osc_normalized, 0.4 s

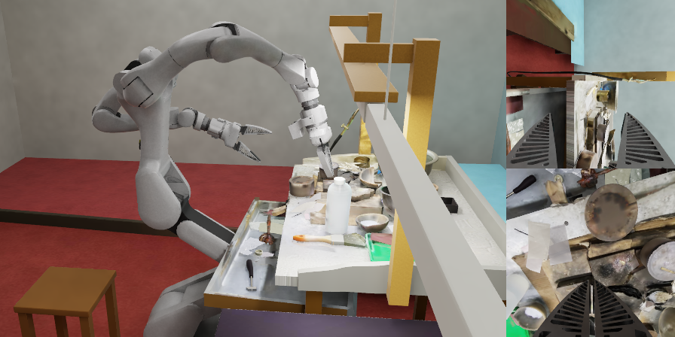R 622 -66 306, 31 -8 -95, 28 96 1, 4. L 369 255 294, 94 -2 -34, 34 0 94, 119. Camera 515 -1769 938, -9 94 -34, 100 9 0

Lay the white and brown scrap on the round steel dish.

[-0.039, 0.585, 0.038, 0.010, -0.039, 0.848, 0.97, 0.000, 0.000, 0.000, 0.000, 0.000, 0.000, -0.98]
